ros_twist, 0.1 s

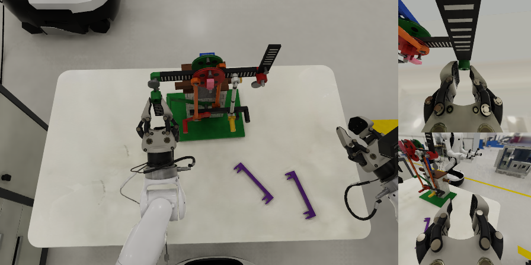R 452 -316 260, 87 49 -3, 49 -87 0, 39. L 515 131 315, 87 0 49, -2 100 3, 23. Camera 186 53 897, 39 -2 -92, -6 -100 0

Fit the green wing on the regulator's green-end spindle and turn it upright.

right_twist: {linear: {x: 0.000, y: 0.000, z: 0.000}, angular: {x: 0.00, y: 0.00, z: 0.00}}
right_gripper: {position: 0.040}
left_twist: {linear: {x: 0.021, y: 0.001, z: 0.003}, angular: {x: 0.00, y: 0.00, z: 0.00}}
left_gripper: {position: 0.000}
